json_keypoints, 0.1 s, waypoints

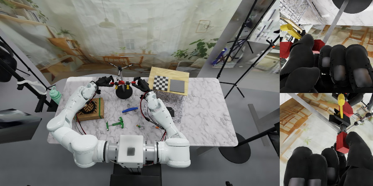R 550 22 319, 17 96 22, -99 17 2, 14, tips 6 -130 191, 20 -144 183, 11 -119 113, 15 -111 103, 21 -115 97. L 580 196 256, -5 -85 -53, 100 -6 0, 14, tips -21 144 197, -16 155 197, -11 118 119, -7 115 105, 2 117 92. Camera -141 -50 1289, 52 2 -85, 2 -100 -1
{"right": {"points": [530.0, -93.5, 292.1, 567.4, 18.8, 318.5, 533.4, 24.7, 319.1], "thumb": [6.1, -129.7, 190.8], "index": [19.7, -144.1, 183.1], "middle": [10.6, -119.1, 113.5], "ring": [14.7, -111.2, 102.9], "little": [21.3, -114.5, 96.7]}, "left": {"points": [586.2, 297.8, 319.4, 597.4, 195.1, 256.0, 563.1, 197.1, 256.0], "thumb": [-20.7, 143.6, 197.1], "index": [-16.0, 155.2, 196.8], "middle": [-11.2, 118.1, 118.9], "ring": [-7.2, 114.5, 105.3], "little": [1.9, 117.3, 92.1]}}

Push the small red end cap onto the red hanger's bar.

{"right": {"points": [533.5, -86.0, 291.5, 562.1, 28.2, 316.8, 542.4, 31.3, 316.9], "thumb": [6.0, -129.8, 190.8], "index": [19.7, -144.3, 183.3], "little": [20.8, -114.9, 96.2]}, "left": {"points": [586.3, 298.6, 318.9, 591.2, 195.8, 256.1, 568.3, 197.3, 256.1], "thumb": [-21.6, 144.1, 197.1], "index": [-16.2, 155.5, 196.9]}}
